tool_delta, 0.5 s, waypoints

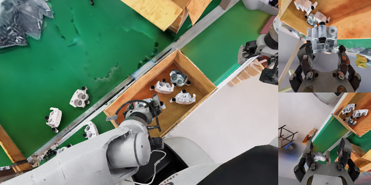R 366 665 253, -4 99 -16, -98 0 21, 89. L 19 719 127, 20 79 58, -94 32 -11, 79. Camera 958, 0 98 22, 100 0 0

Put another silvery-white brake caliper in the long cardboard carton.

R501500501500500500499 L459459539511487556459
